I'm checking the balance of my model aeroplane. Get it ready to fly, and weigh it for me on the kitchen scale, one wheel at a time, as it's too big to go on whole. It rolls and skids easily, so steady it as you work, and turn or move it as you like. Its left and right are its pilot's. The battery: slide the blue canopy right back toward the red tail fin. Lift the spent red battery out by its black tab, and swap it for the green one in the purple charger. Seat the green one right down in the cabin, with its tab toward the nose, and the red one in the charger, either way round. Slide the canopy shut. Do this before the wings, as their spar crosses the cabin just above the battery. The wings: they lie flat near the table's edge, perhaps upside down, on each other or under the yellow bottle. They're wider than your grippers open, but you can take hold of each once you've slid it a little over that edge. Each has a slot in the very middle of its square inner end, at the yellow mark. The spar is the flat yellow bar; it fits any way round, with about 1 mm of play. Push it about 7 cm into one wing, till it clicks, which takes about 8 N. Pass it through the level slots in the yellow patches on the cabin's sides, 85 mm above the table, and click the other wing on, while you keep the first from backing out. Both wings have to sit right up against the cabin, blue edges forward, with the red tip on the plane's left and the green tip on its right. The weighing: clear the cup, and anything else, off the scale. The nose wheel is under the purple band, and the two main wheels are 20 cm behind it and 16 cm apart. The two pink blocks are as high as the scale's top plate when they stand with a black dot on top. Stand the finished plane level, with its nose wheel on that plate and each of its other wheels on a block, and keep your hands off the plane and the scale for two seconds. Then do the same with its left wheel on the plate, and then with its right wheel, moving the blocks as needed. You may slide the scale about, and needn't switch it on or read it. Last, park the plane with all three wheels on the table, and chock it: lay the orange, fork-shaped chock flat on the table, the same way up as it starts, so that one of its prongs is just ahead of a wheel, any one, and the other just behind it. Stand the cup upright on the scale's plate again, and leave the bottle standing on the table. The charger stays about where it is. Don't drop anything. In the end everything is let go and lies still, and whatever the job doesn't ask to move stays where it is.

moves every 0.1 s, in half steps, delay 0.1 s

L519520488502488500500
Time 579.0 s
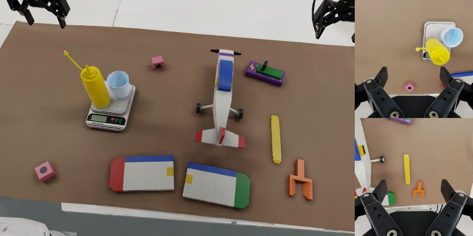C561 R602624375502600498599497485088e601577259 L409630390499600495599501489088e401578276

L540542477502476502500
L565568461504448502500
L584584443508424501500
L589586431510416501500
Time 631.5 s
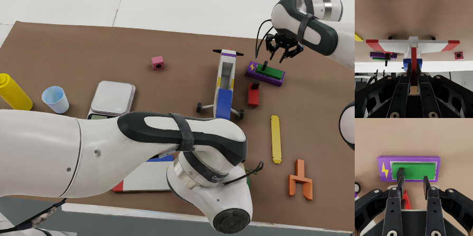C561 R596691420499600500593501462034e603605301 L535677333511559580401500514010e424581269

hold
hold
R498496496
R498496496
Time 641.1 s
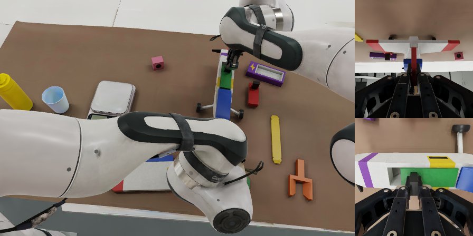C561 R545683399494600501485500401013e586592287 L535677333511559580401500514010e424581269

R513502515499504486490
R515498511499504488490
R515496511499504488490
R515494509501504488490
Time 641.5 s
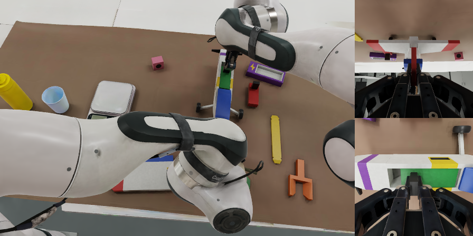C561 R545684400496600500484499401013e585594288 L535677333511559580401500514010e424581269

R513496509501504490490
R513498507500502494490
R510500503
R510500503
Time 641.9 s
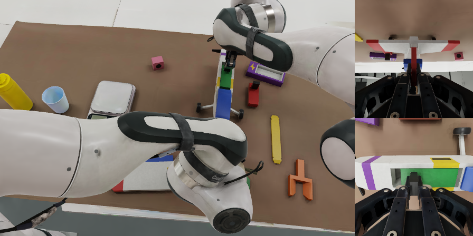C561 R546683401500600500483500401013e585594289 L535677333511559580401500514010e424581269

R508502501
R508502499
R506500500
R504500498
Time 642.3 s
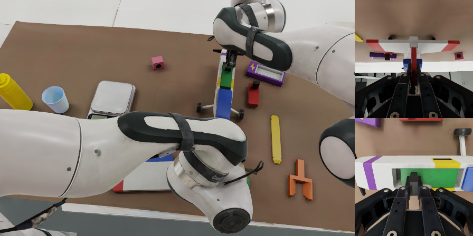C561 R546683401500600500483500401013e585595289 L535677333511559580401500514010e424581269

R504500498
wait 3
R500516498
R498530498
R496546498
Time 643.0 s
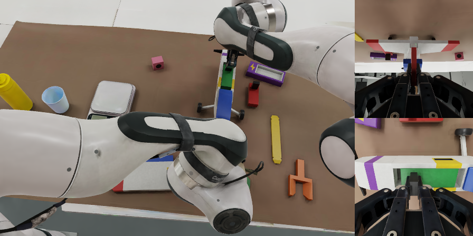C561 R547683401500600500483500402013e585595290 L535677332511559580401500514010e424581269

R494558498
R494558498
R492552499
R492542499
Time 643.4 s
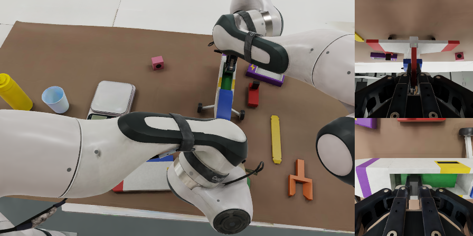C561 R547691401500600499482499402013e584596291 L535677332512559580401500514010e424581269

R492534499
R492528503
R492524503
R492514503
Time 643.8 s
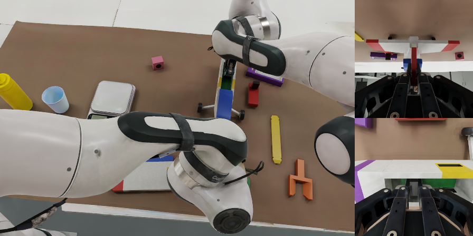C561 R547693401500600499483499402013e584597292 L535677332512559580401500514010e424581269

R492514503
R492514503
R492514503
R492514503504500502521
R492514503504500502521
R492514501502500502521
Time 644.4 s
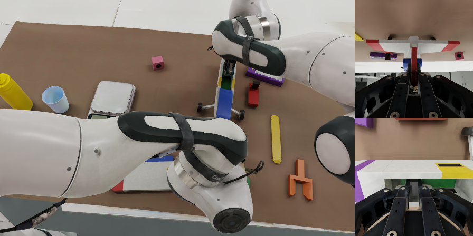C561 R547694401500600500483500402022e584597292 L535677333511559580401500514010e424581269

R494510498502500500512
R494502496
R494500496
R496500496
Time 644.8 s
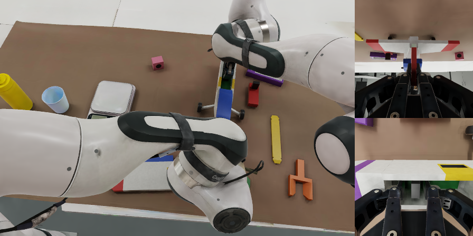C561 R547695401500600501483500402034e584597292 L535677333511559580401500514010e424581269

R496500496
R496500496
R496500496
R498500496
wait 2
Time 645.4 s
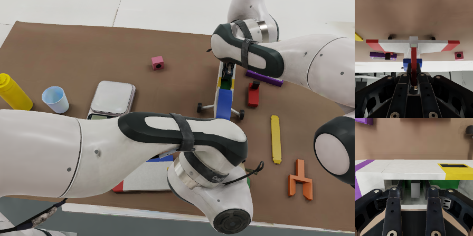C561 R546695401500600501483501401034e584597292 L535677332511558580401500514010e424581269

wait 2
R500472498
R500442498
R502406498
R506376498
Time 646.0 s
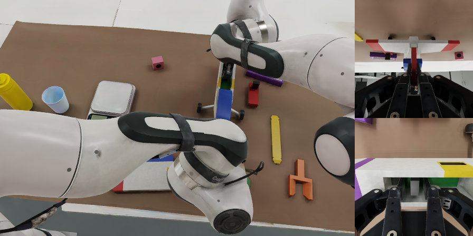C561 R545692401500600501483501402034e584596290 L535677332511558580401500514010e424581269

R505382490498494500539
R502402480498488500539
R497436458498466500538
R494462442498444500525
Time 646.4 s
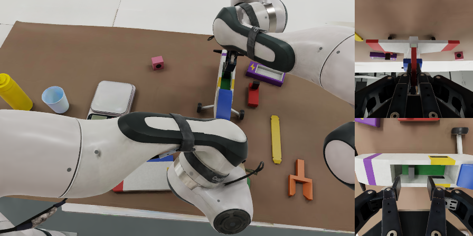C561 R545678399500600502487502401060e585592286 L535677332511558580401500514010e424581269

R494476428498422500513
R496480424498408500500
R500478428500400500500
R503476432500396500500
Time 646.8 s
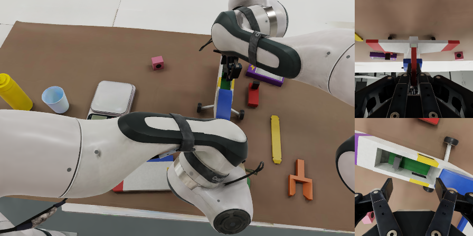C561 R542678388500600500527500404073e586588280 L535677332511558580401500514010e424581269

R505476437502396500500
R505476439502396502500
R503476440502396502500
R503476438502396502500
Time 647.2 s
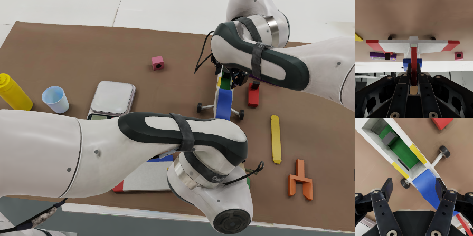C561 R541677379500600499572499430073e588583273 L535677333511558580401500514010e424581269

R503474434502404502500
R501474434502410502500
R501474436502430502500
R502474442502448502500
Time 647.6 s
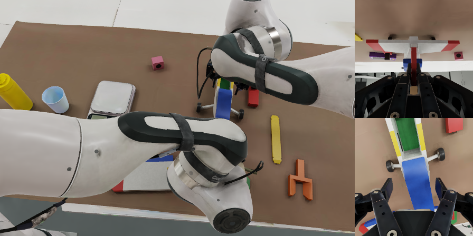C561 R539676369501600499595499469073e589580266 L535677333511558580401500514010e424581269

R503476462502468502500
R504478480502482504500
R506480494502490504500
R504480502500492504500
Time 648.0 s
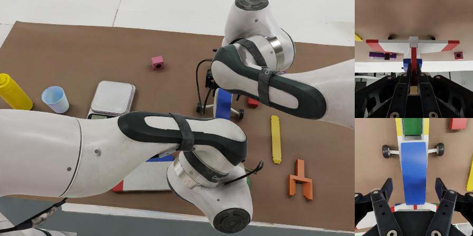C561 R539676364501600500598498480073e590578261 L535677333511559580401500514010e424581269

R502480506500494504500
R503480508500494504500
R500480506
R498484504
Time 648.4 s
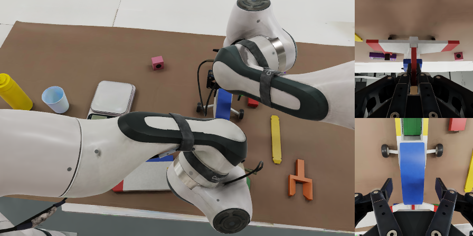C561 R540675364501600500598499482073e591578260 L535677333511559580401500514010e424581269

R494488502
R492494499
R492498499
R496502496
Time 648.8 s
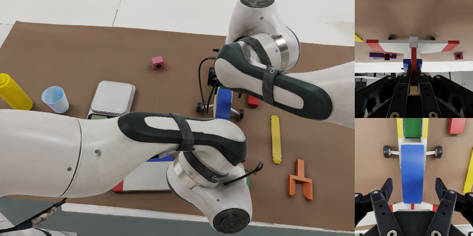C561 R540673365500600501599500483073e591577259 L535677333511559580401500514010e424581269

hold
hold
L502496500
hold
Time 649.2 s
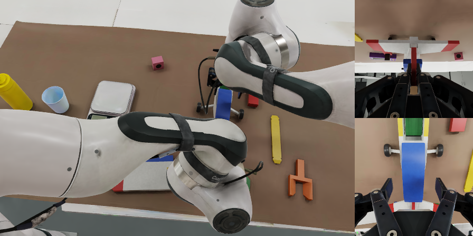C561 R540673364500600500599500483073e591577259 L535677333511559580401500514010e424581269

hold
R500502504
R498502504
R498502504
R498502504
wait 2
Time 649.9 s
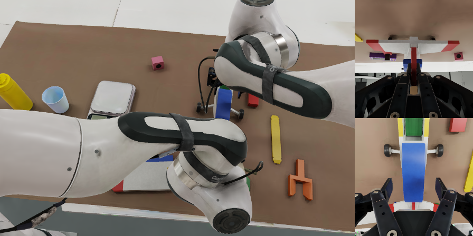C561 R540673365500600500599500483073e591578260 L535677333511559580401500514010e424581269

hold
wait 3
R502520500
R502540500
R502554500
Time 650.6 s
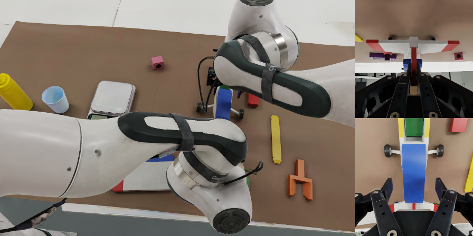C561 R540674365500600499599500483073e591578261 L535677332511559580401500514010e424581269

R502564502
R502560502
R502550500
R504532500
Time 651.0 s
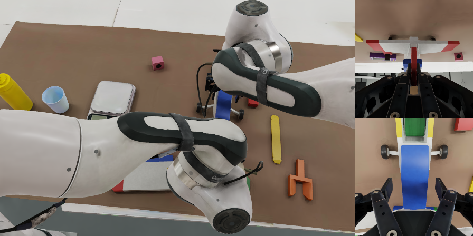C561 R539683365499600498598500483073e590579264 L535677332511559580401500514010e424581269

R504518500
R504508500
R506504500506500500500
R506504498
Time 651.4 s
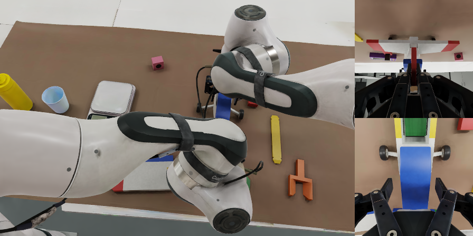C561 R539684365499600497598500483073e590579265 L535677332511559580401500514010e424581269

R506504498
R506504496504500498460
R508500495504500498460
R508496495504500498460
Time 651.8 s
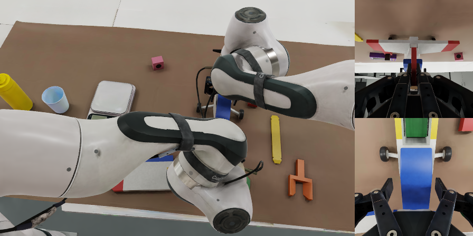C561 R539685365499600499598501483056e590579264 L535677332511559580401500514010e424581269

R506494498504500498460
R502496496502500498460
R502494498502500498460
R502494498500500498460
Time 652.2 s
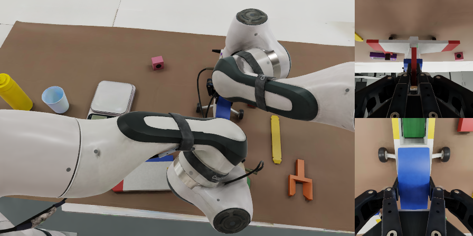C561 R540685365499600500598501483046e590579264 L535677332511559580401500514010e424581269

R502496498
R502496498
R502496498
R500494498
R500494498
R500496498
R500496498
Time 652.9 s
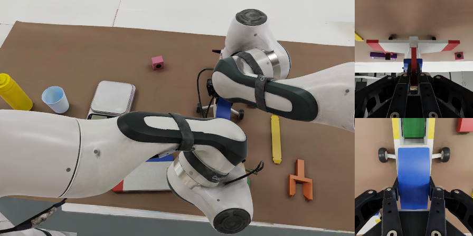C561 R540685365499600500599501483046e590579264 L535677332511559580401500514010e424581269

R500496498
R500496498
R500496498
R498496498
L498504502
L498504502
L498504502
L498504502
L498504502
L498504502
R502498522 L498504502
R506498546 L498504502
R512498575 L498504502
R518502603 L498508500
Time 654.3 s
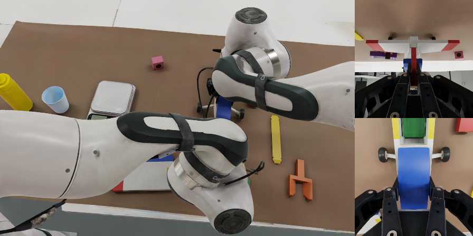C561 R540684366500600499598500483046e590580265 L535676333511558581401500513010e424581268

R522506629 L500510496
R527510644 L501514490
R530512648 L501514488
R530512648 L501514488
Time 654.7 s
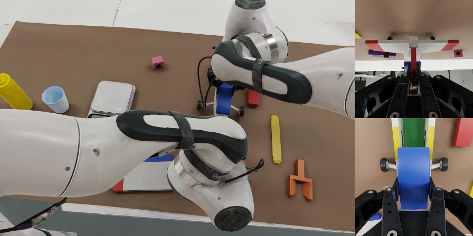C561 R541683378500600498598499483046e589583273 L535675334511558581401500513010e424581269

R528512632 L501514488
R525510616 L501512490
R522510599 L501510492
R521508587 L504508494
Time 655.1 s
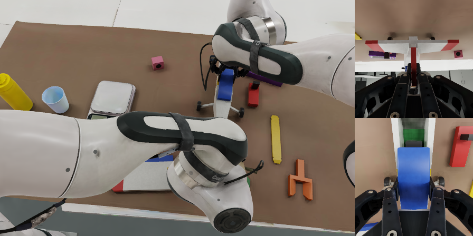C561 R544684390500600498598500482046e588589282 L534676333511558581401499514010e424581269

R518508579 L504504496
R518510575 L506500498
R517514563 L506498500
R514518553 L506496502
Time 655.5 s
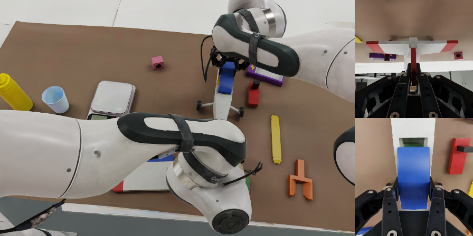C561 R544682395500600498598499482046e587592286 L534678332511559580401499514010e424581269

R514522545 L506494502
R513522541 L506492502
R513524539 L506492502
R511522535 L506490502
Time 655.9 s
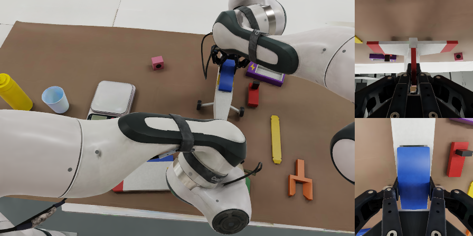C561 R545682397500600498598499482046e587593288 L534679332511559580401499514010e424581269

R508522527504498502526 L504488504
R504516522504498502526 L502486504
R504510520504498502526 L504482502
R503510512504498502520 L502482502
